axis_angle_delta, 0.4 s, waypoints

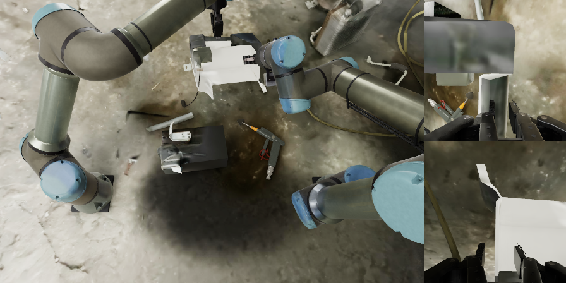R 443 -156 227, 59 10 -80, -17 99 0, 40. L 517 -14 233, -46 -7 -88, 87 14 -47, 21. Camera -169 -2 976, 37 0 -93, 1 -100 0

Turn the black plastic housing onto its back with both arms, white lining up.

right position: 0.2 0.0 -0.5; rotation: -0.44 0.89 -0.09 0.1; gripper: 4.0
left position: 0.0 0.0 0.0; gripper: 0.0
